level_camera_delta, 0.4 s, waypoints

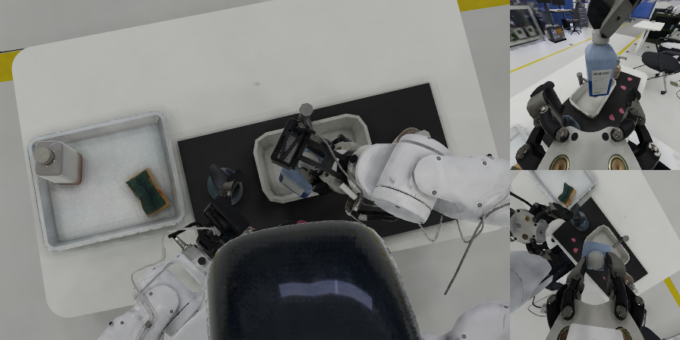R 89 1028 171, -49 84 23, 43 0 90, 32. L 22 1098 122, 69 11 72, 72 -1 -69, 114. Camera 1348, 0 99 15, 100 0 0

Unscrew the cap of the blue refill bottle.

R500500500500500500468 L518499497504503499501
